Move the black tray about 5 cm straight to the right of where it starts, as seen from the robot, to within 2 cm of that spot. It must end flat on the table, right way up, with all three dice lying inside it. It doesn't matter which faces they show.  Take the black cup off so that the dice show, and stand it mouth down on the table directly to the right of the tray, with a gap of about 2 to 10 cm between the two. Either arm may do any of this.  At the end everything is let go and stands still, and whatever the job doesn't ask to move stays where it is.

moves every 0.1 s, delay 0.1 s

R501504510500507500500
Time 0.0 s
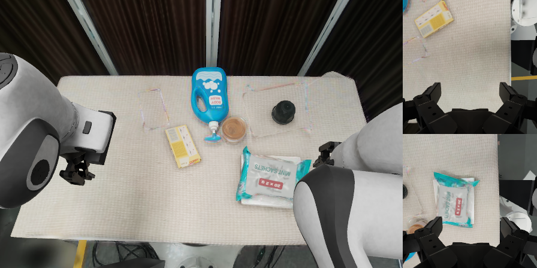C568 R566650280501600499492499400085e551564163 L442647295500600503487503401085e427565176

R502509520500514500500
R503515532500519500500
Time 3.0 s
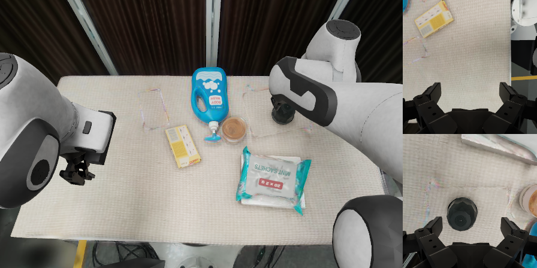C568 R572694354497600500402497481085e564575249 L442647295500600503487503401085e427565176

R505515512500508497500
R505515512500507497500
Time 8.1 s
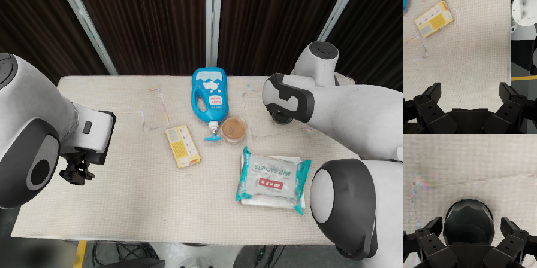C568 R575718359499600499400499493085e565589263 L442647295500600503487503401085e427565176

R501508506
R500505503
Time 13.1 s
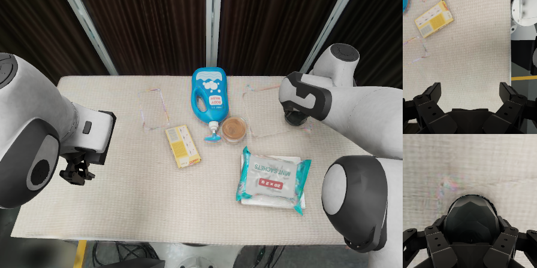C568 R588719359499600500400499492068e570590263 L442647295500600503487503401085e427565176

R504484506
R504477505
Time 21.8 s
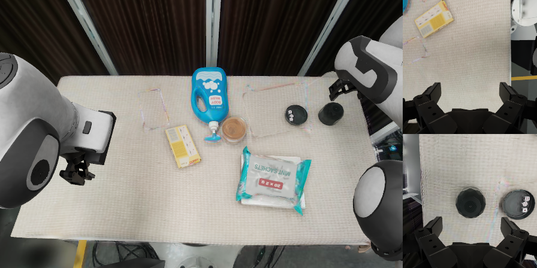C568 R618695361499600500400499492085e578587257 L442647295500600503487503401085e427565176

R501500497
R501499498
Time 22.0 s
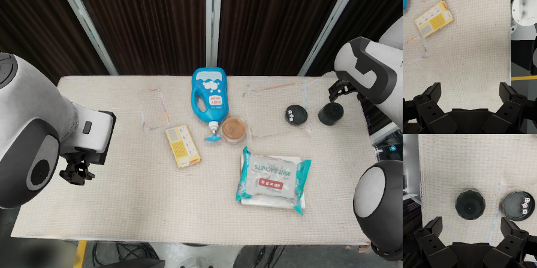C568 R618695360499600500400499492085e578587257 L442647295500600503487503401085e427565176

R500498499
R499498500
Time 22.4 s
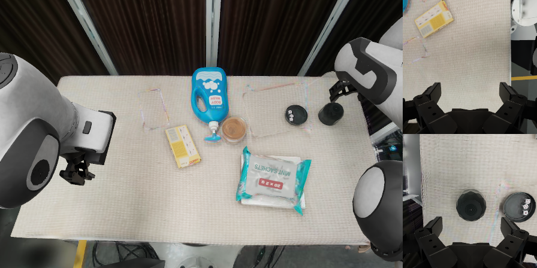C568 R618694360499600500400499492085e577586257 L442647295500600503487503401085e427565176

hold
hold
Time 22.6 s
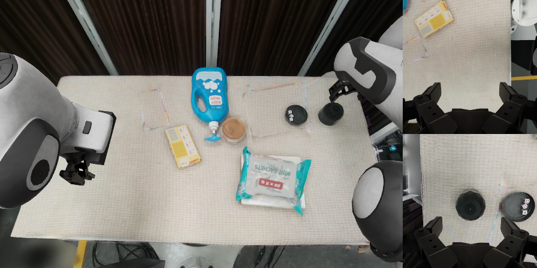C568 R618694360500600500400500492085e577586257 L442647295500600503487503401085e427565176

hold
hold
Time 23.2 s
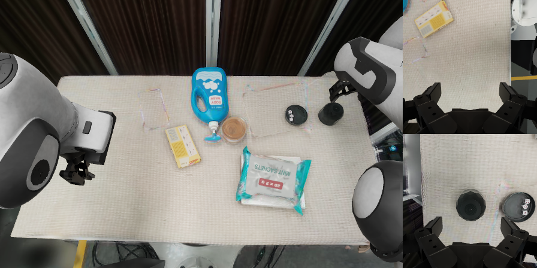C568 R618694360500600500400500492085e577586257 L442647295500600503487503401085e427565176

hold
hold
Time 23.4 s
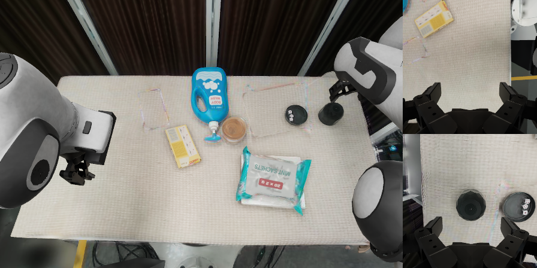C568 R618694360500600500400500492085e577586257 L442647295500600503487503401085e427565176

hold
hold
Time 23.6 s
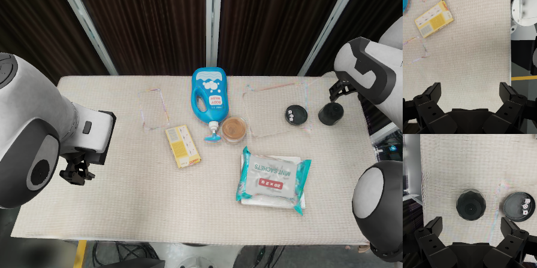C568 R618694360500600500400500492085e577586257 L442647295500600503487503401085e427565176

hold
hold
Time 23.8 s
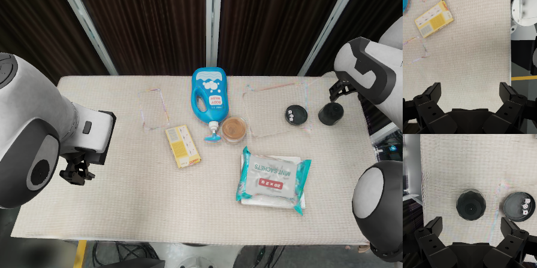C568 R618694360500600500400500492085e577586257 L442647295500600503487503401085e427565176

done
